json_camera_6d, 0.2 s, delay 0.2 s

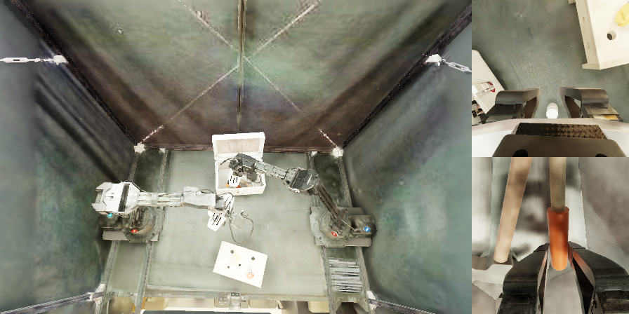R -23 155 1149, -15 68 72, -15 70 -69, 19. L -43 265 935, 21 50 84, -49 80 -35, 26. Camera 1137, 1 -44 -90
{"right": {"position": [-0.023, 0.155, 1.149], "rotation": [0.978, 0.207, 0.003, -0.147, 0.705, -0.694], "gripper": 0.019}, "left": {"position": [-0.043, 0.265, 0.935], "rotation": [0.844, 0.335, -0.418, -0.491, 0.796, -0.353], "gripper": 0.026}}

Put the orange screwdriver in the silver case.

{"right": {"position": [-0.023, 0.153, 1.146], "rotation": [0.978, 0.207, 0.005, -0.146, 0.705, -0.694], "gripper": 0.033}, "left": {"position": [-0.043, 0.275, 0.923], "rotation": [0.894, 0.218, -0.392, -0.372, 0.848, -0.376], "gripper": 0.027}}
